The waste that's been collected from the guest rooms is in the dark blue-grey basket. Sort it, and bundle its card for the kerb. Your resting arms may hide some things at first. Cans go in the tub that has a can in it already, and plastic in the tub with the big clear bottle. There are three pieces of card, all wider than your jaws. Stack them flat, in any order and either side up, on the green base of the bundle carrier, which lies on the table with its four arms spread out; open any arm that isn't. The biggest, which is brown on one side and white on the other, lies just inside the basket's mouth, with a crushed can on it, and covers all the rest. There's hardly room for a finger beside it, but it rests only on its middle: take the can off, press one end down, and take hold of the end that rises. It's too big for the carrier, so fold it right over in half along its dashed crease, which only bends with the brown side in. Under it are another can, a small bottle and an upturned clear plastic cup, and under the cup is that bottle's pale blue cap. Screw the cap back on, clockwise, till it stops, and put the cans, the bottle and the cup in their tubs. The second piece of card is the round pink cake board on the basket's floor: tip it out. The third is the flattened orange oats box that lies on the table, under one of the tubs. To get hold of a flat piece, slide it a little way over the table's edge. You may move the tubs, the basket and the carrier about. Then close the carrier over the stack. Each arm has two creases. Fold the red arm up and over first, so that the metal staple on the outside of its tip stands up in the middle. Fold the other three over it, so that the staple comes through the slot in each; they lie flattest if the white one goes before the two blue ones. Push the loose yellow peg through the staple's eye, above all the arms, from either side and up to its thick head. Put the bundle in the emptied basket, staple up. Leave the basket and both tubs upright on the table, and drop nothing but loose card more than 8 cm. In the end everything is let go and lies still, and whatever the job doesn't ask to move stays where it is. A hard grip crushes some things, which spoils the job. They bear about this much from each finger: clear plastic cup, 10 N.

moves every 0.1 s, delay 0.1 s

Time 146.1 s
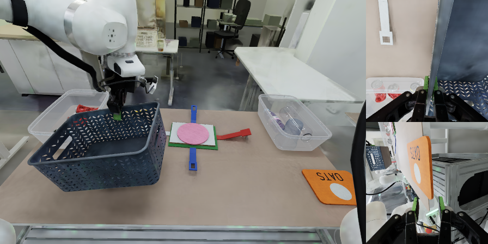C538 R673635333409542502542591498040e647531322 L450595373483598492500492400005e417507267

L474518487500500510495
L486527493501501511495
L494528499502501509495
L500520502501500506495
L499515503500500504495
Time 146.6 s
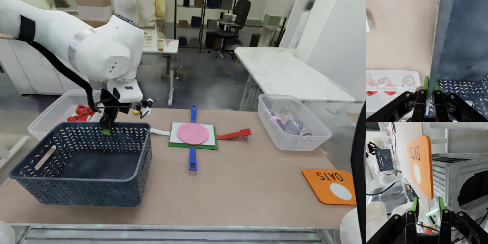C538 R673635333409542502542591498040e647531322 L443606368467594493501493400005e418507266

L497512503500501503495
L500515502500501503495
L499513502500500503495
L499506503
L499504503
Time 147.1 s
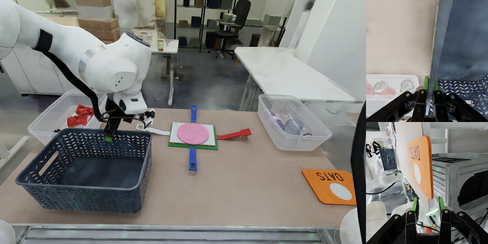C538 R673635333409542502542591498040e647531322 L443613368462592492501492400005e418507271

L499504502
L499507502
L499508502
L498507502
L498506502
